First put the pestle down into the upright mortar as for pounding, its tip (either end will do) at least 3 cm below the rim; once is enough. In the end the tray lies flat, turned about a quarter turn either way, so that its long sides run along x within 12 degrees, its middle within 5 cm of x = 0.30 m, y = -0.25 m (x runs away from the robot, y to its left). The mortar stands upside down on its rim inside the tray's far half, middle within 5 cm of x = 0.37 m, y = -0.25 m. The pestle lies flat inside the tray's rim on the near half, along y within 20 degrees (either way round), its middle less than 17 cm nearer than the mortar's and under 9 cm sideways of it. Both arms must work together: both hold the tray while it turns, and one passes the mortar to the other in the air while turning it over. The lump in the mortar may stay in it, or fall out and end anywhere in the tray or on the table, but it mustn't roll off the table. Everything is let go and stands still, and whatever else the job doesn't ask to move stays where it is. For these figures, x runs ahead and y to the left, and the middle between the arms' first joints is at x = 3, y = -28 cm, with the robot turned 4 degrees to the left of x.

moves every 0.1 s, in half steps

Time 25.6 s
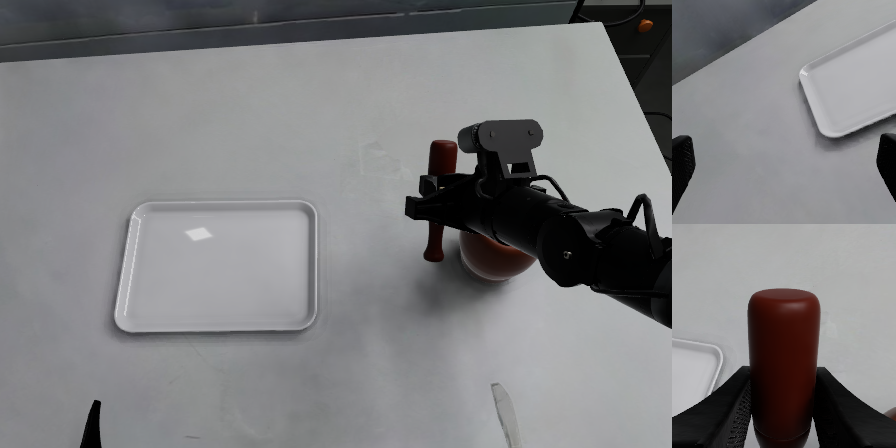C562 R528652338459565564591531527031 L429650276498532595589543487100

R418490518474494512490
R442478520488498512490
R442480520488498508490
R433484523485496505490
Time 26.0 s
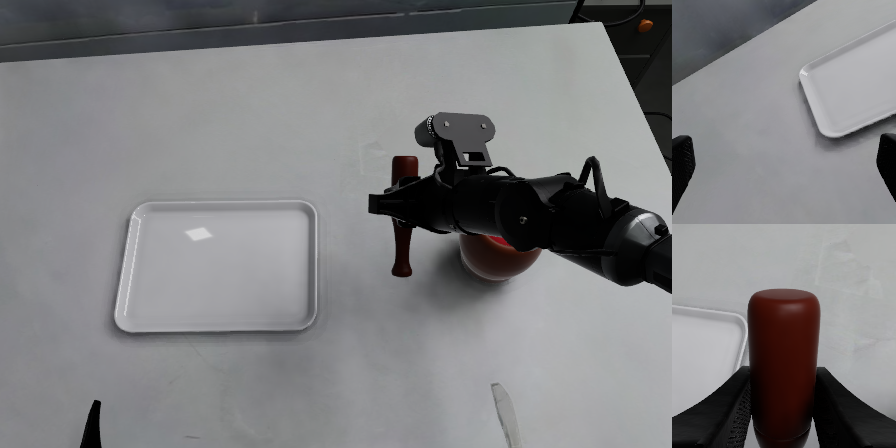C562 R518658336457576548590537522031 L429650276498532595589543487100

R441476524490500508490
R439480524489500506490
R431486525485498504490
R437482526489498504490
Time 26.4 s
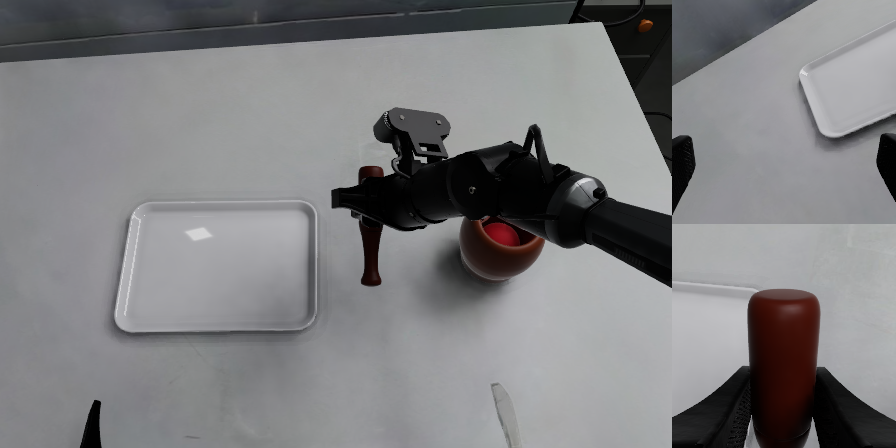C562 R509663335457584533590540516031 L429650276498532595589543487100

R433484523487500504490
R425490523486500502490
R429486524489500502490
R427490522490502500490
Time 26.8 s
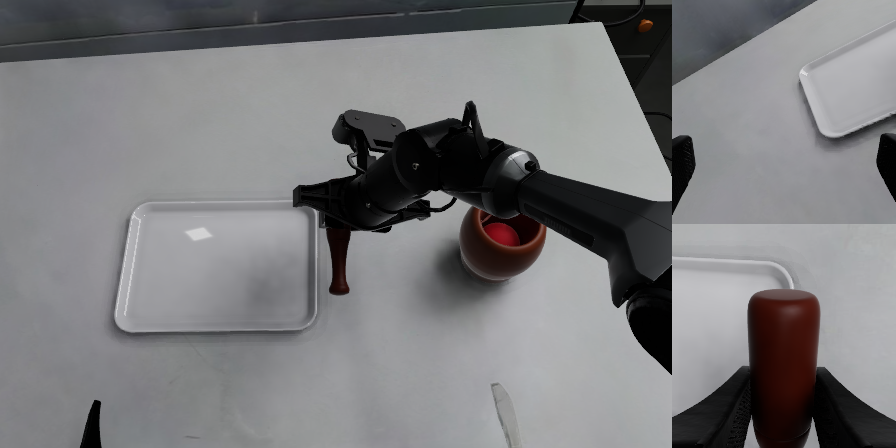C562 R499669334461590517592538510031 L429650276498532595589543487100

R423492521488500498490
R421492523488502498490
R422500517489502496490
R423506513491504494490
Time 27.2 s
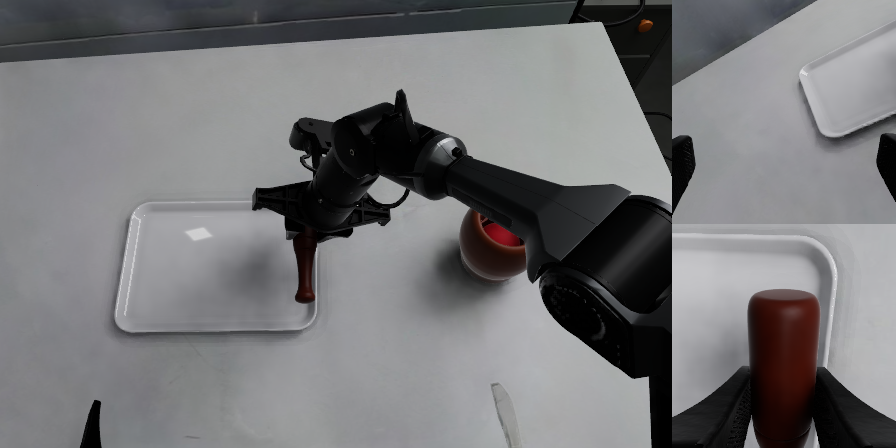C562 R490674333466594504594533505031 L429650276498532595589543487100

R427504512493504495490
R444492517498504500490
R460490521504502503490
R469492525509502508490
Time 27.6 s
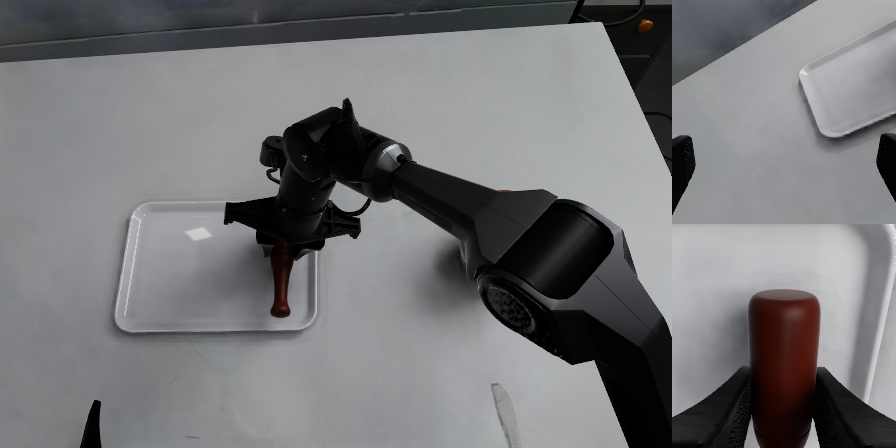C562 R483682330474596494597526501031 L429650276498532595589543487100

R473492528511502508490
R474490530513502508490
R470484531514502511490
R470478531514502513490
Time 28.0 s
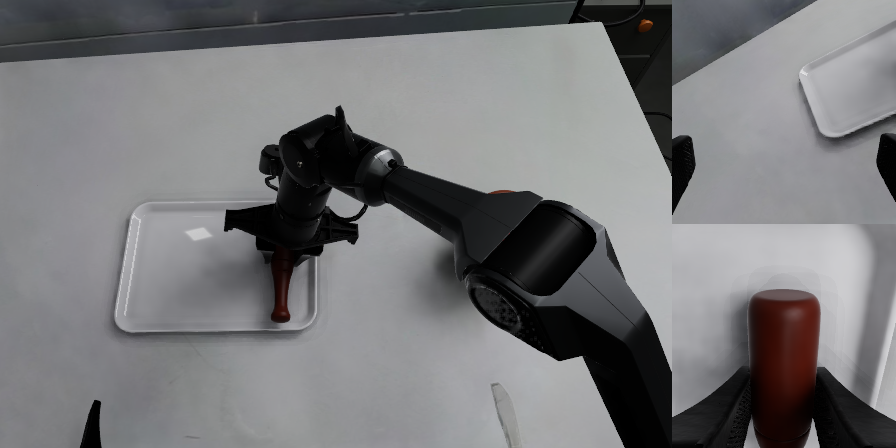C562 R482686329476597492597524501031 L429650276498532595589543487100

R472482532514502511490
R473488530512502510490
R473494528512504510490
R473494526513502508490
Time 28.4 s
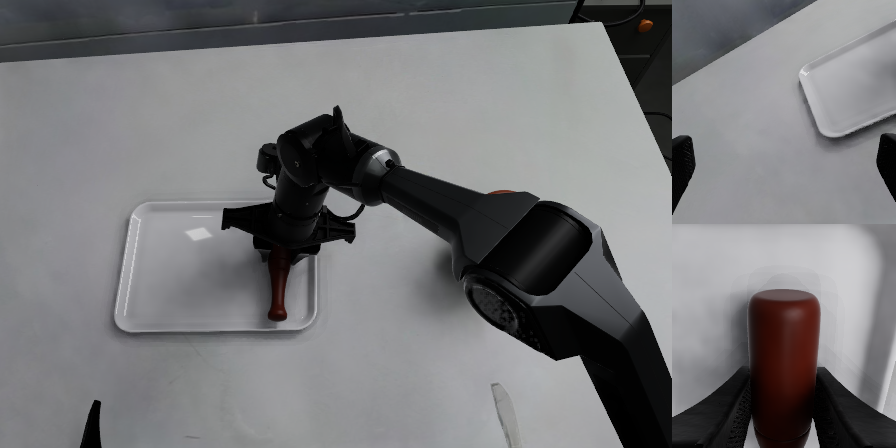C562 R481686330475597493597525501031 L429650276498532595589543487100

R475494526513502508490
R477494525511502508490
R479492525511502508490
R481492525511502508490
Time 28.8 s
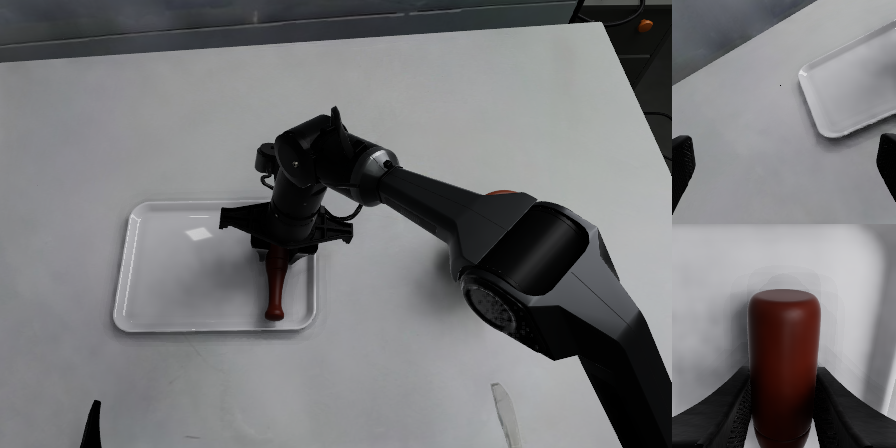C562 R480686330475597493597525500031 L429650276498532595589543487100

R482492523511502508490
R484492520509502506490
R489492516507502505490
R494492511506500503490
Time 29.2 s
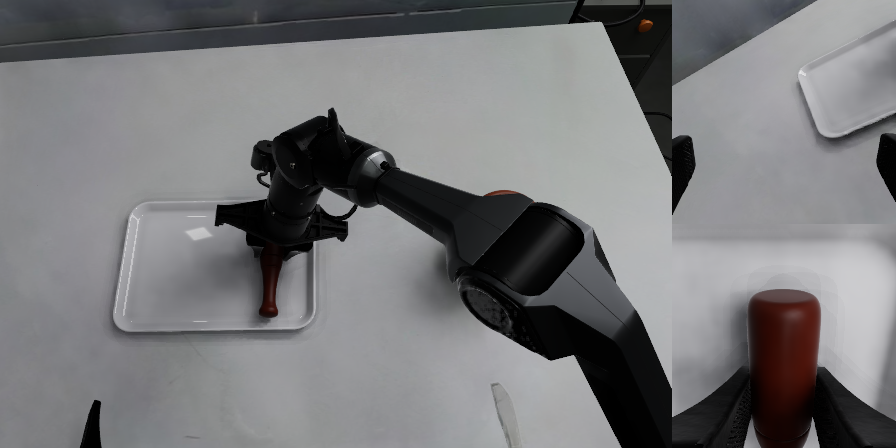C562 R479686332473596496596527500031 L429650276498532595589543487100

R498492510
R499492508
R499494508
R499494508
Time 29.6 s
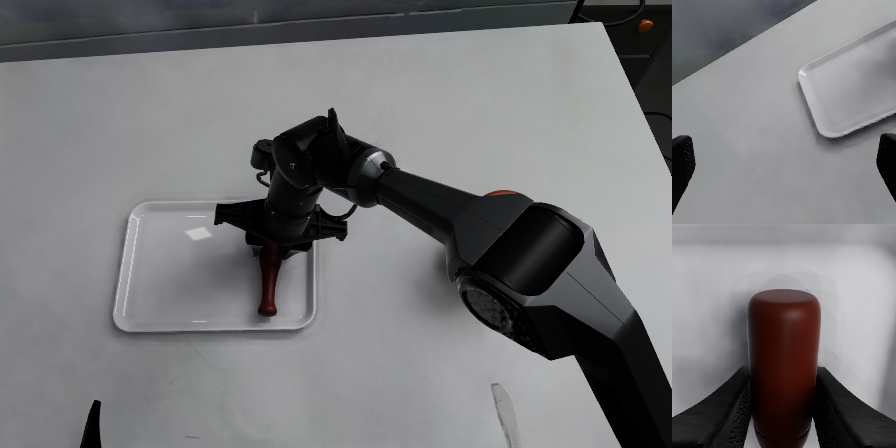C562 R478686332472596496596528500031 L429650276498532595589543487100

R499494506
R499494504
R502496502
R500496500
R500496500
R501498496498500500514
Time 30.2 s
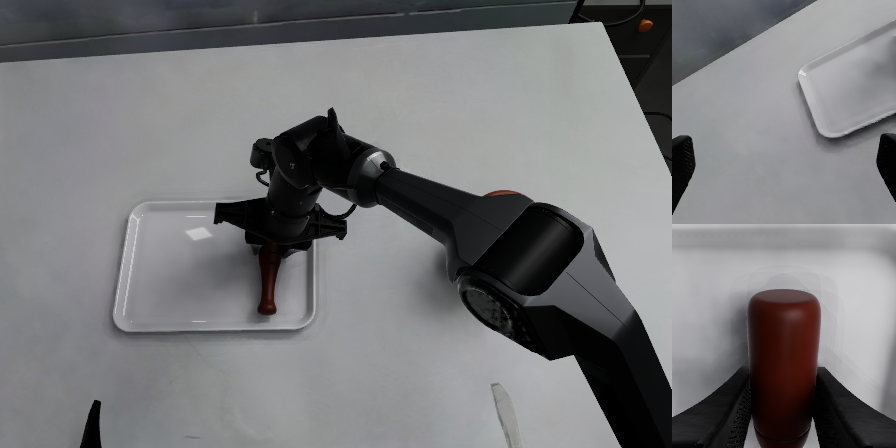C562 R478686333472596497596528500031 L429650276498532595589543487100

R501500492496500499509
R505482493496498499507 L502500502498498489460
R510466492 L503500505493496481460
R512450492 L505500507489490468460
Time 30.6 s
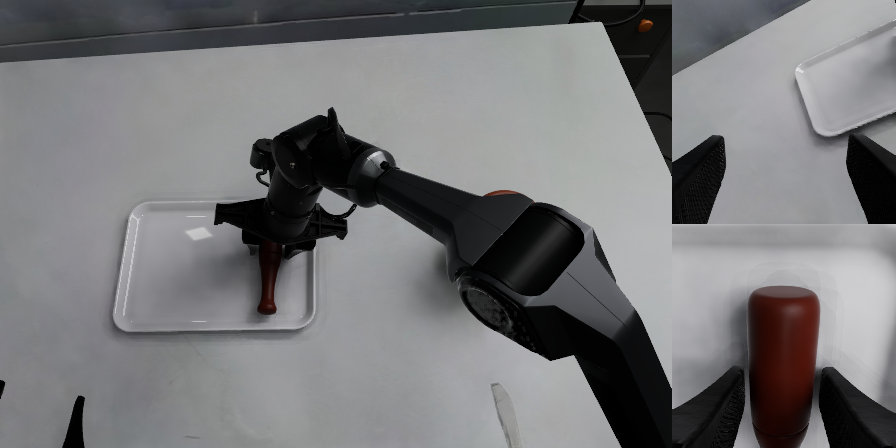C562 R479686332473596496596527501040 L429651276499535594592538487059

R513436496 L507496509487488459460
R516434503502492500500 L508496512486486453471
R519438507504486501500 L508498512484484451488
R518456511506478499493 L508500514484482451500
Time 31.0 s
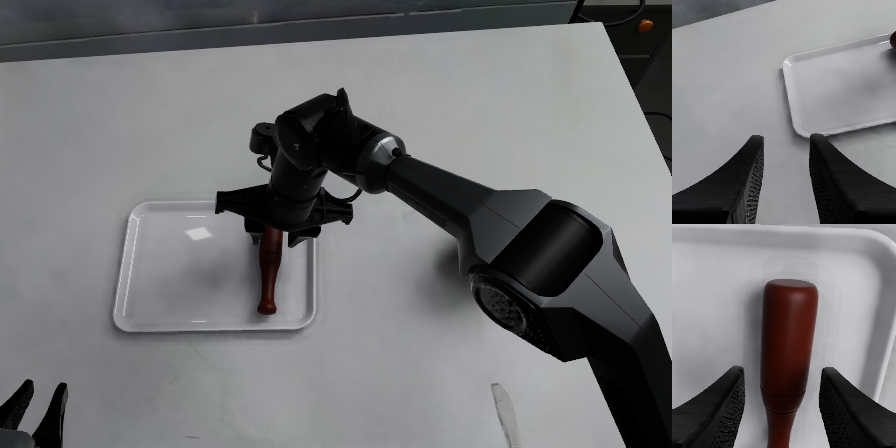C562 R480678333473596497596527507038 L431651278501543591598515492024

R516470511508476499493 L508502514484480451500
R514480511508474499500 L509504516484478451500
R512482512508472501500 L509504516482478452500
R512482512508472501500 L509504518482476454500
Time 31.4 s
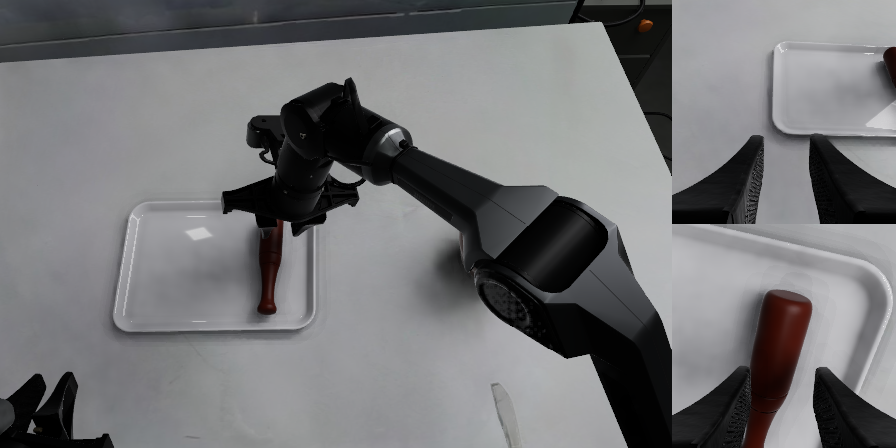C562 R482677336474596498594526523033 L432652280503551586599490503024

R512482512508472499500 L509506520482474454500
R512486512508474499500 L511508520481472456500
R514488513508474499500 L511508520481472458500
R514490511506472499500 L508510522480472462500
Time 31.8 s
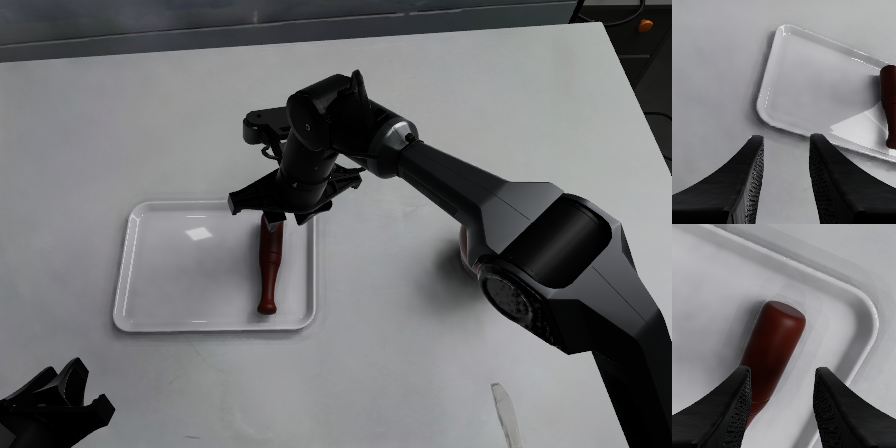C562 R484676338474597499589524539033 L433653283504559581592467520024

R514490513506472499500 L508510522480470462500
R514490513507472497500 L508512522480470464500
R514492511507474497500 L510512522480470464500
R514494511507474497500 L510516522480468466500
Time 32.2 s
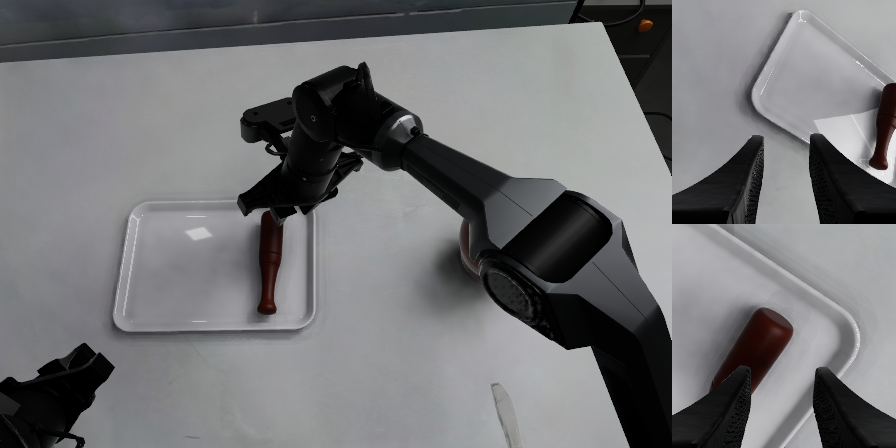C562 R485675341475597500581521554033 L434655287503567574579453539024

R514494511507472497500 L512518522480468466500
R514492511507472497500 L512520522480466466500
R514492511507472497500 L510522522479466470500
R516492511506474499500 L512524522477466470500
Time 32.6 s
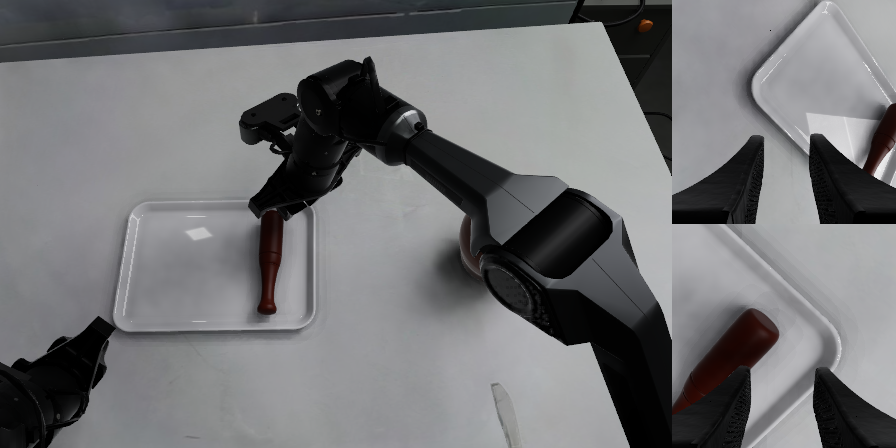C562 R487675343475597502572517568033 L436659291502574567561446558024

R516494511506474499500 L514526523477464470500
R516494511507474497500 L515530521477462472500
R514492511507472497500 L517532521477460472500
R512492512507472497500 L517534519476460474500
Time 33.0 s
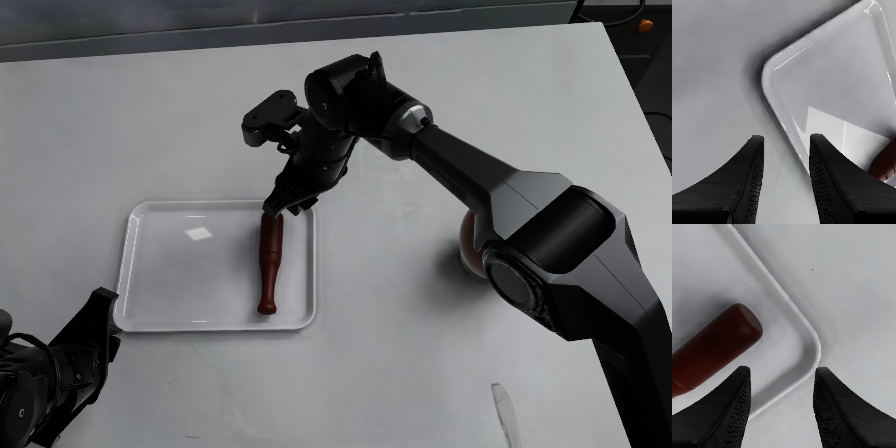C562 R489675346476597503560513579033 L438665294501583556539448576024

R514492511507472497500 L515534519476460476500
R515494509507476497500 L515532517477462478500
R513494506504480499500 L514530513479466480500
R511494506502484498500 L513526508482472485500
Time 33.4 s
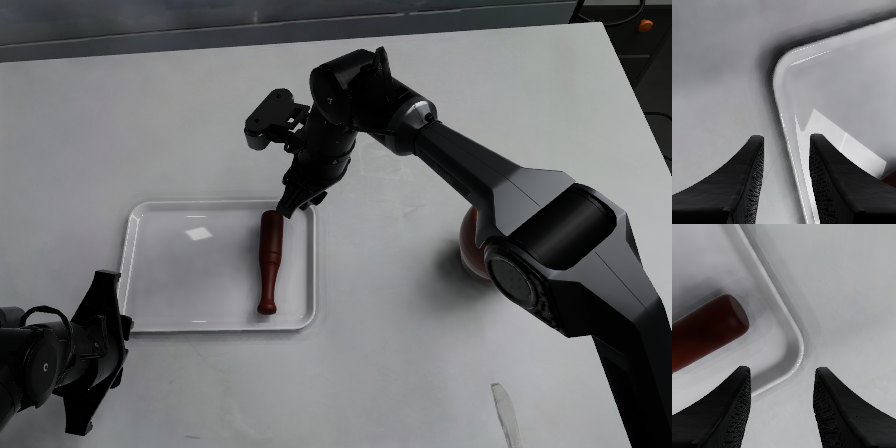C562 R491675348477597504549508587033 L439670297500588547517454587024

R508492503500490500500 L511518506488482490500
R506492501500492500500 L510516504489484492500
R506492499500492500500 L510516504489484492500
R506494499500492500500 L510518504489482492500
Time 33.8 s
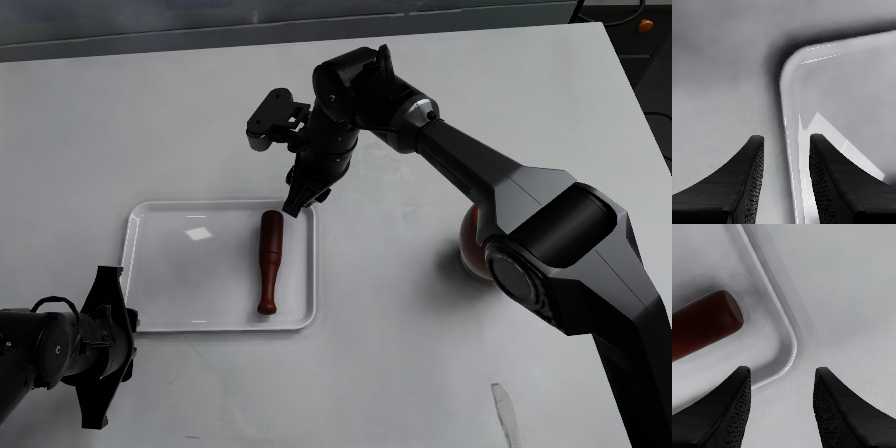C562 R491675349477597504543506590033 L440672298499591542507458590024

R508494501500492500500 L510518504489484492500
R508492501500492500500 L508516501489486492500
R506492501 L506510501493490495500
R504492499 L504504499494494497500
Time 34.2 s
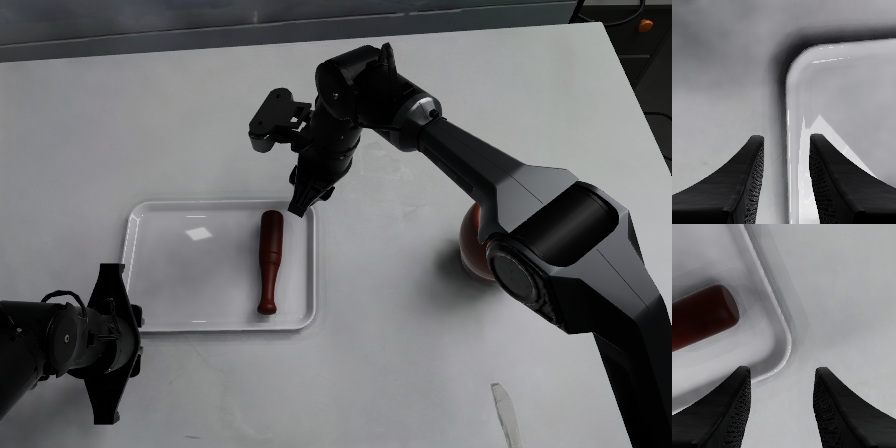C562 R492675349477597505539505592033 L441674299499592539500461592024

R503492496 L504502499
R503494496 L504502499
R503494496 L504502499
R503494496
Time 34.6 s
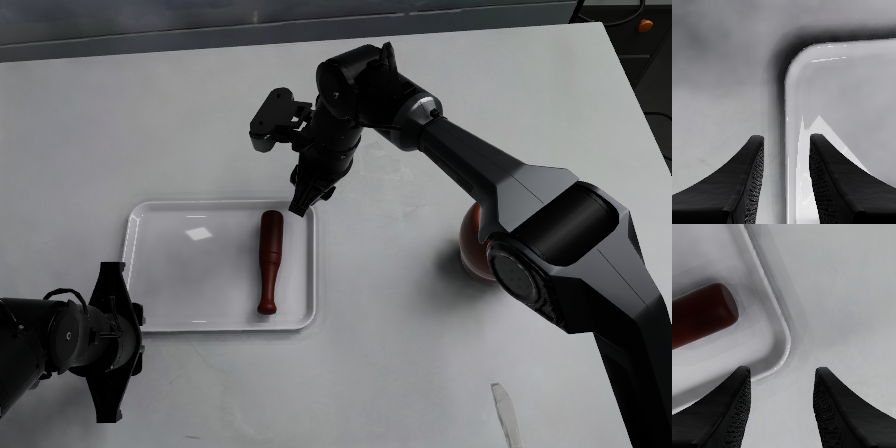C562 R492675349477597504539505592033 L441674299499592539499461592024

R501494496
R500494498
R498494500
R498494500
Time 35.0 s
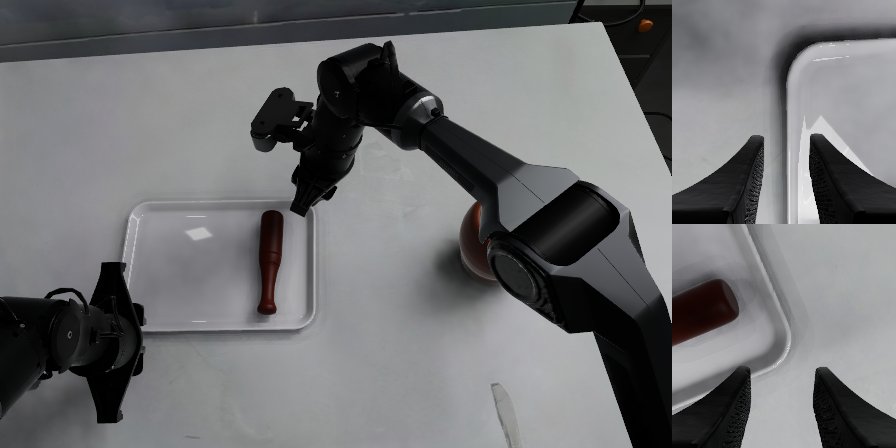C562 R493675349478597504539506592033 L442674299499593538499462593024

R498496500
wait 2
R493516505498500500500 L497520508
R488534508 L495538517
R491534507 L495532515
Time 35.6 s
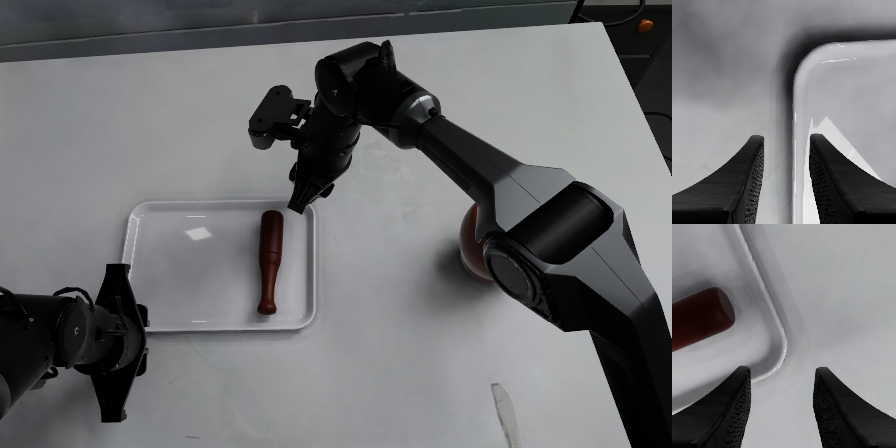C562 R492676350477597504539505592033 L442678300500593536498464593024

R491546503494500497500 L495530517
R489546506 L491532515
R489544506 L489534514
R489540502496500497500 L490530512
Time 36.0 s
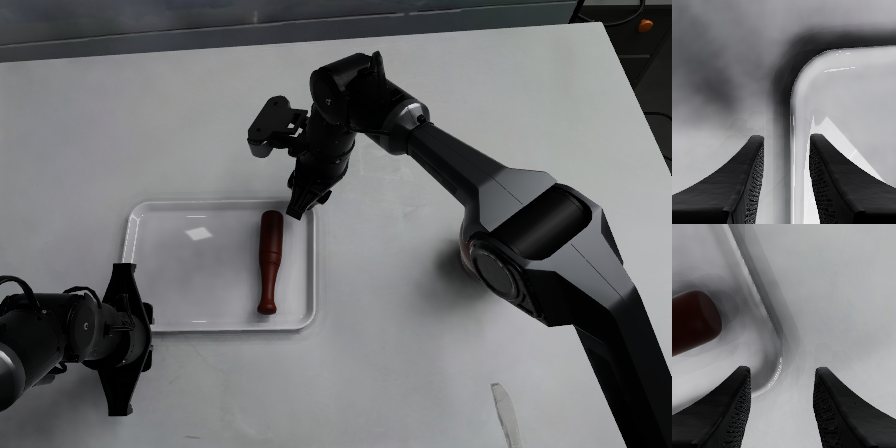C562 R491682351479598502539507592033 L441683302500593536498464593024

R490532500 L492524511
R488528498 L494520511
R491528494 L494518509
R490528496 L494516509
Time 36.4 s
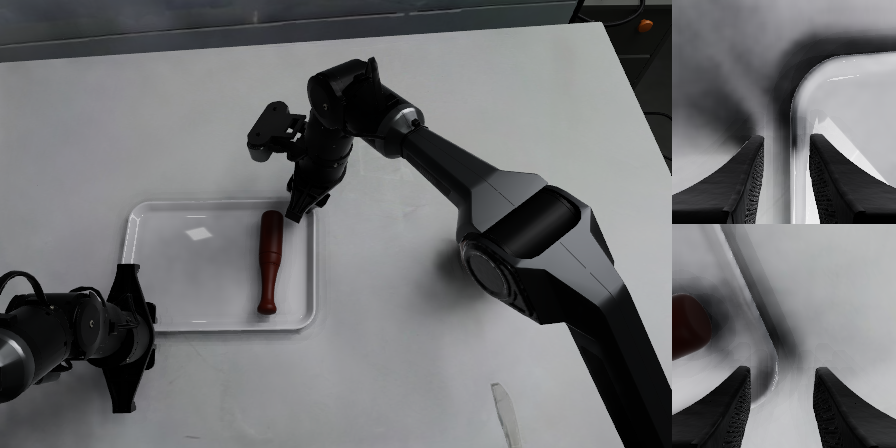C562 R491684352479598502539507592033 L441686303500593536499464593024

R489528496 L494516511
R489528494498498498500 L494512511
R491524492 L494506509
R493518495 L495506505
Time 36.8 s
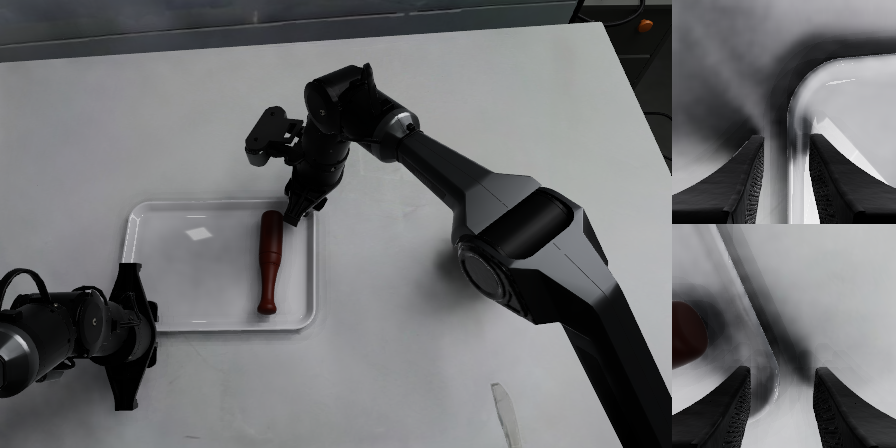C562 R490687351479598501539507592033 L441687304500593536499464593024

R495512495 L495506503
R495512495 L495506503
R497512493 L493506503
R499512494 L493506503
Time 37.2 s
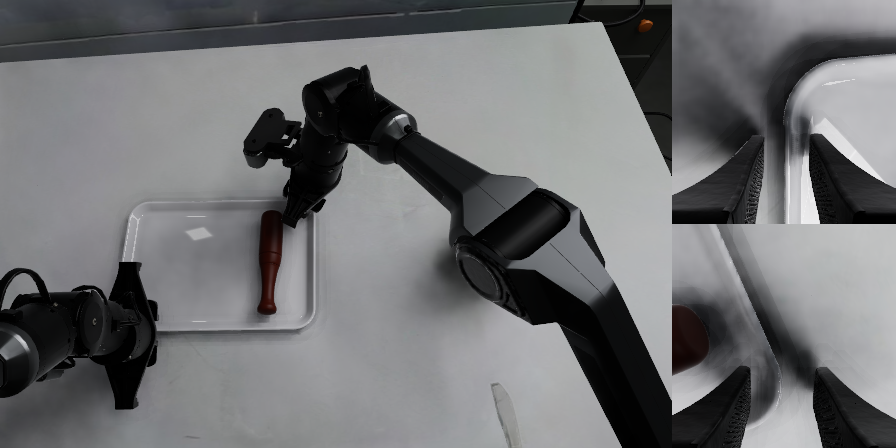C562 R489687351479598501539507592033 L441687305500593537499463593024

R499508496 L496506501
R500504498 L496506499
L496506499
L496506499
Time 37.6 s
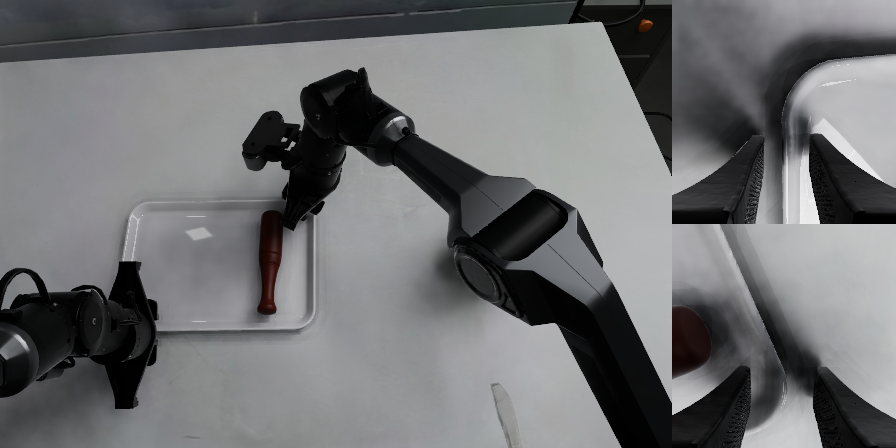C562 R489688351480598501539507592033 L441687305500593537499463593024

L496506499
L496506499
R502500500500500500466 L496506499500500500476
R500500500500500500466 L496506499500500500476
R502502500500500500482 L496504499500500500491
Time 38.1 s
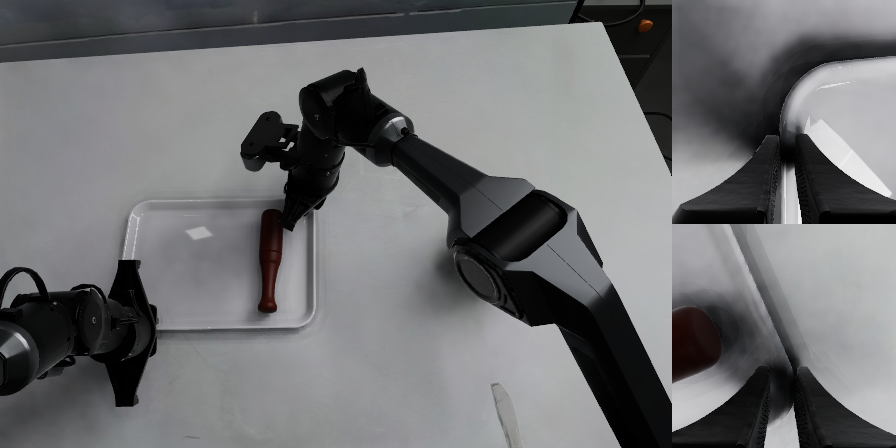C562 R489688350479598500539508592013 L441687306500592538498462592008

R502502502500500500487 L497504493498500500493
R502502502500500500487 L497504493498500500493
R502502500500500500487 L497504493498500500493
L499504494
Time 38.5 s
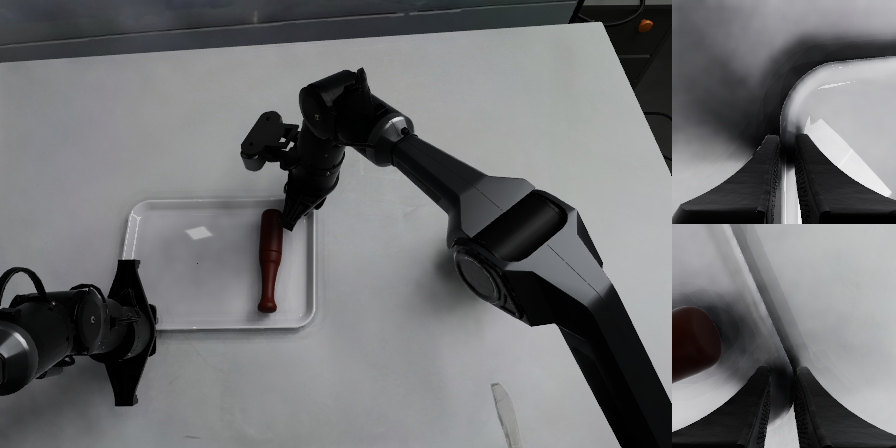C562 R489688350479598500539508592013 L441687306500592538498462592008

L499504494
L499504494
L499504494
L499504494
L499504494
L499504494
L499504494
R500494500 L499494494
R500488500 L499486494
R505486497500502500490 L499486494498502500493
R507486493500504500490 L498484498
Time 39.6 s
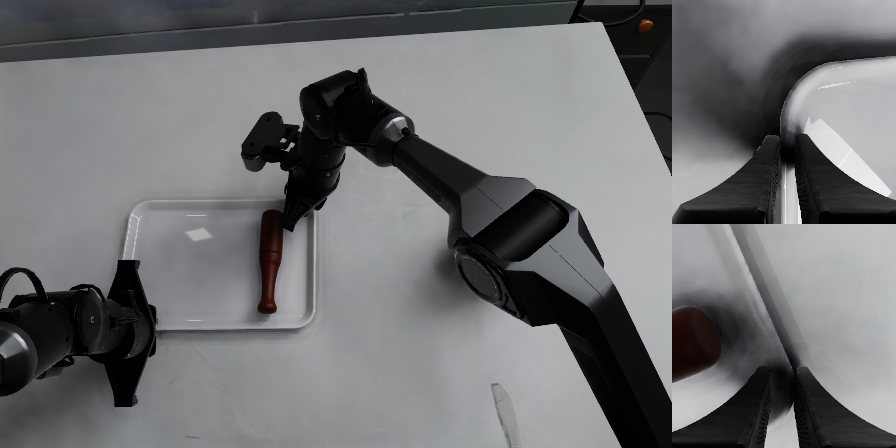C562 R489688350479598500540508591013 L441687305501593538499462593008

R514486488500510500490 L498484500500508502493
R519486487502512500490 L497486504500512500493
R526486480502518500490 L497486508500518500493
R533488475504522501490 L498486512500522500493
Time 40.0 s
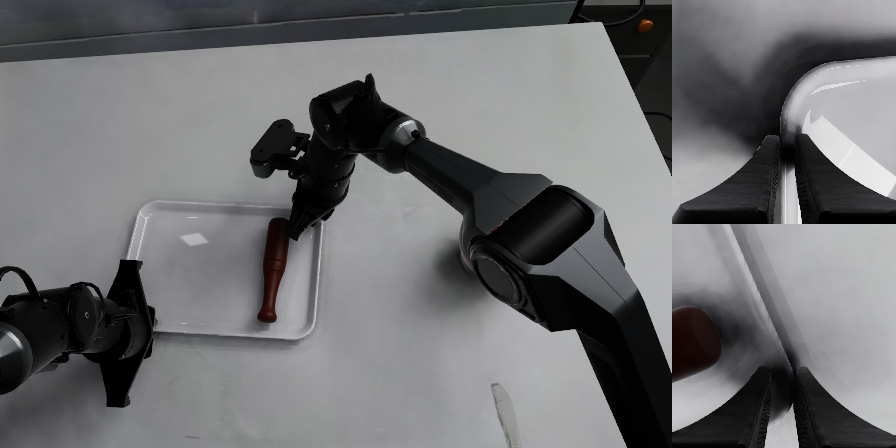C562 R493688345480598500547510588012 L441687305503593537507463593008

R540488468504530501490 L501488518502528500493
R545488461504534501490 L502488523502532500493
R549488452504540501490 L504488525502538500493
R552488446506542501490 L505488527502540500493
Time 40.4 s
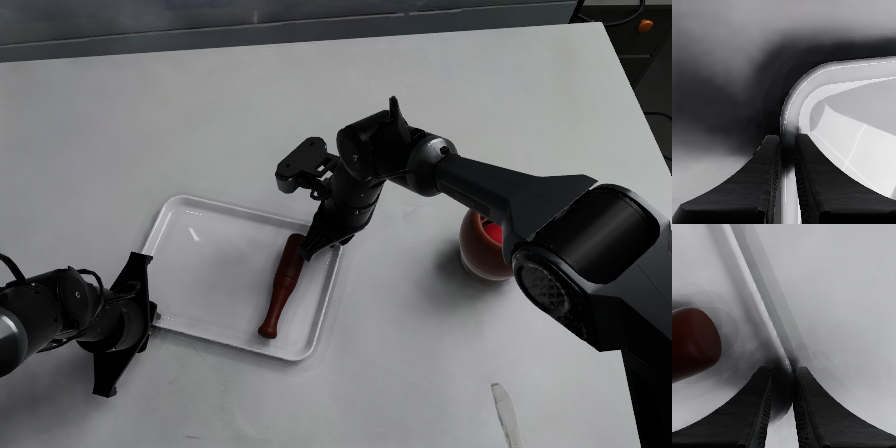C562 R499688338480598503562510578012 L441687308509593536523463590008

R536488466506530501490 L504488523502528498493
R533488463506530501490 L508488526502530498493
R538488456506534499490 L509488530502534498493
R530486469506528499490 L508488526502526498493
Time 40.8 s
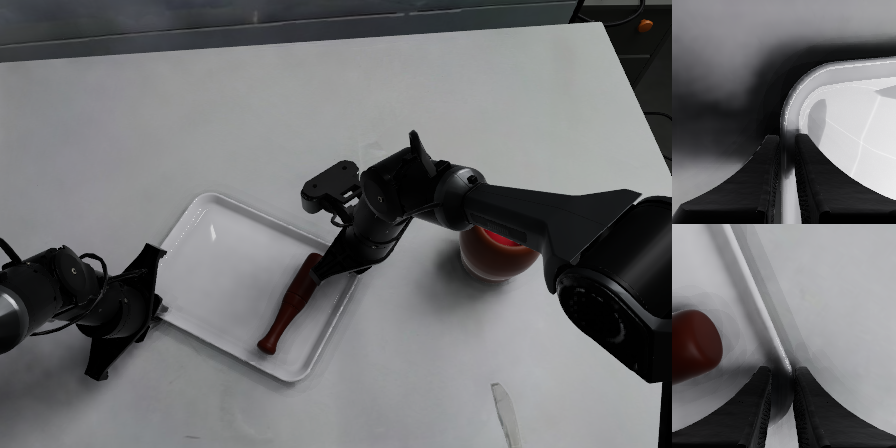C562 R507688327482598507578510562012 L443687311518593533543463582008

R529486462506530499490 L512488526502528500493
R533488453504536499490 L515486531502534500493
R524488466504528501490 L510486526502526500493
R525490460504530501490 L516488527502530500493
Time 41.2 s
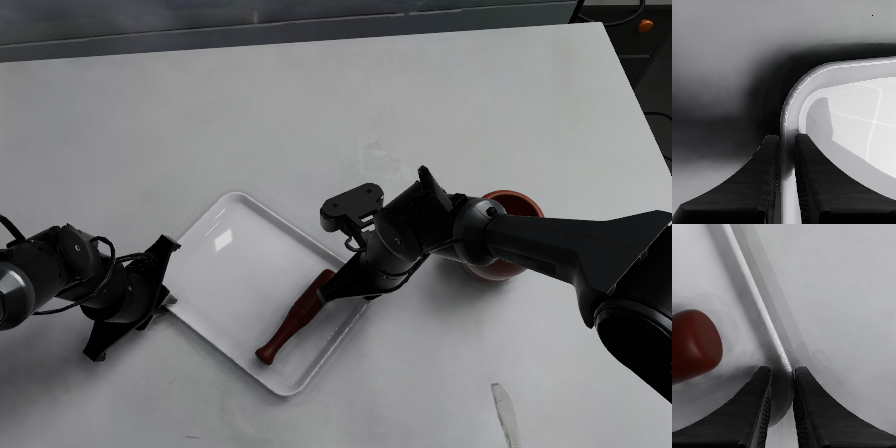C562 R511687320484598511587509549012 L445687314523593529555463575008

R529490450504536501490 L521488532502534500493
R532492434502544498490 L530486538502542500493
R529492428500548498490 L534486540504546501493
R524492429500548498490 L538486539504548501493
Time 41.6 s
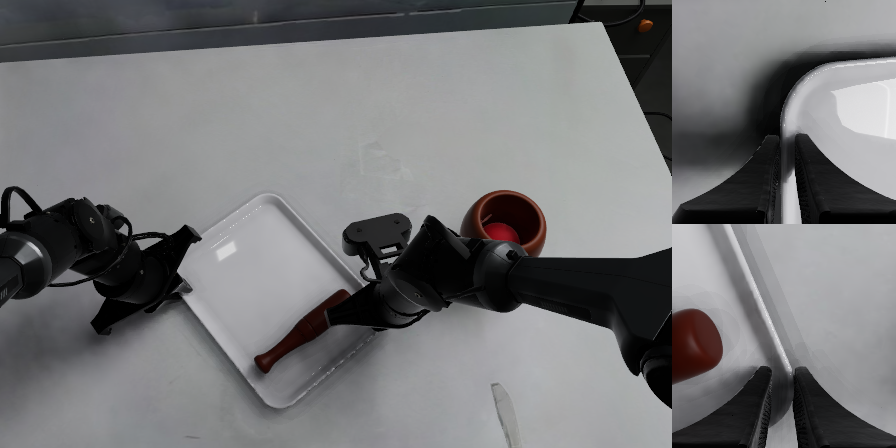C562 R516687309487598516596509526012 L451687319530593522572463559008

R523494429500550500490 L542486540504548501493
R519494428500550500490 L546484538504548503493
R515494427500550500490 L548482539504548503493
R510494433498548498490 L551482535504546503493
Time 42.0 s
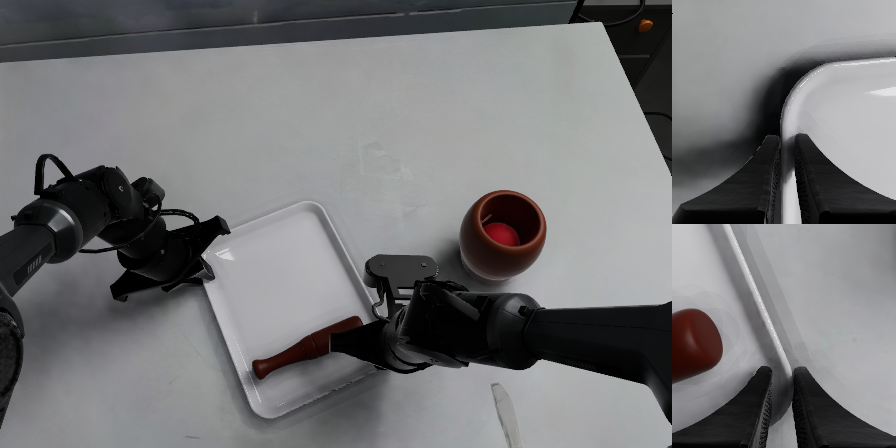C562 R518686299490598519600510502011 L457687324535593514584462540008

R509494439499544496490 L547484533504540501493
R509494459499530496490 L534484524506528501493
R510496465501526496490 L533484522506524501493
R509496469501524496490 L531484520504522501493
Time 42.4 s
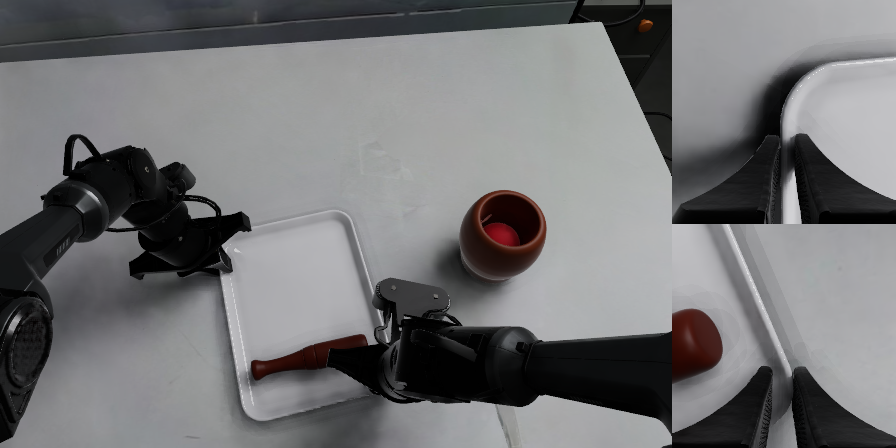C562 R518686290494598520598510481011 L464687328538592506590462522008

R509496471501522496490 L529484519504520501493
R508496475501518494490 L525486519504516501493
R508498479499516494490 L522488516504514501493
R509500481499514494490 L520488516506512503493
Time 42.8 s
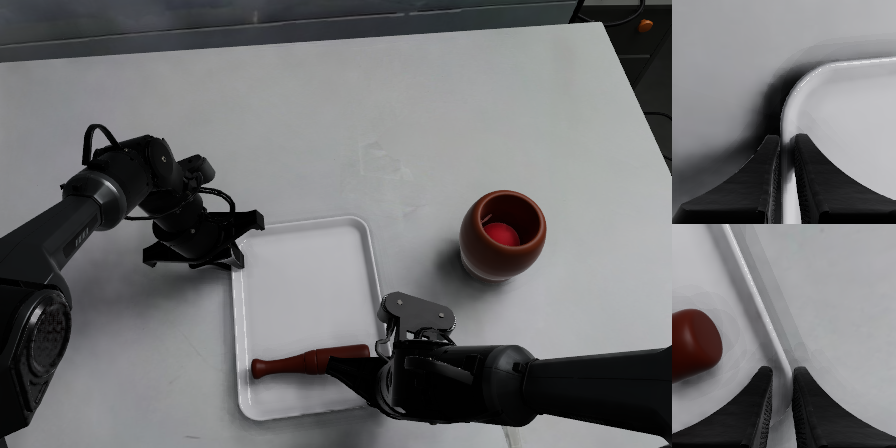C562 R518686287495598520596510472011 L467687329538592503591462514008

R508500487501510494490 L516488513506508503493
R508504487501510494490 L514494513504508503493
R508508487501510494490 L514498513504508501493
R508508489499508494490 L514498511504506501493
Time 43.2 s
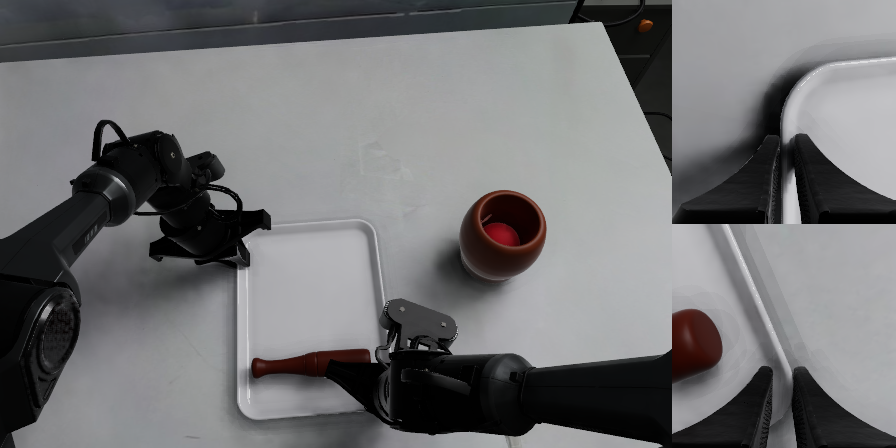C562 R517687285496598520594511467011 L469687330538592501592462508008

R510508492499506494490 L509498508
R511506494499504494490 L507498507
R511506494499504494490 L507498507
R511506496499502492490 L507498505
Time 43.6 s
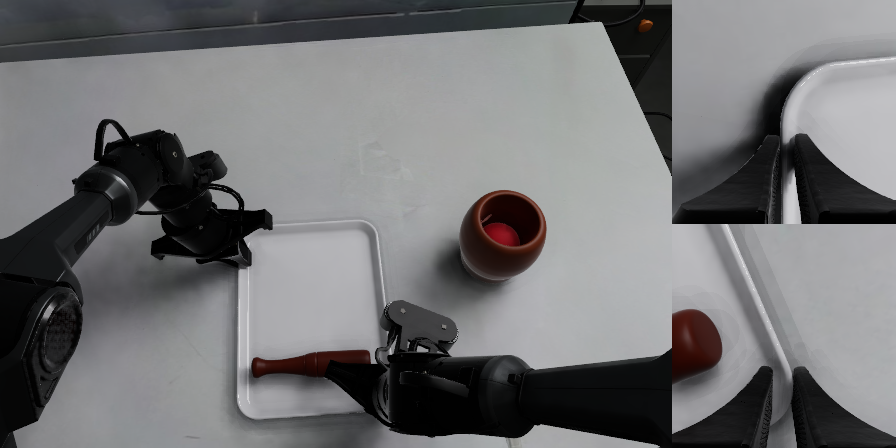C562 R517687285496598520593511466011 L469687330539592501592461507008

R511506496499502492490 L505498505
R511504496499502494490 L503498505
R509502497499500494490 L503498505
R509502497 L501498504
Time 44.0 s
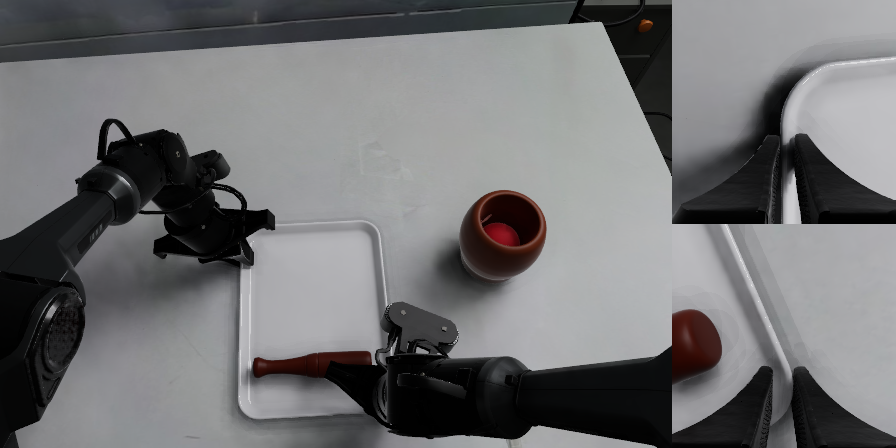C562 R518687284497598520593510465011 L470687330539592501592461506008

R509502497 L501498504
R506502499
R504500499
L498498502
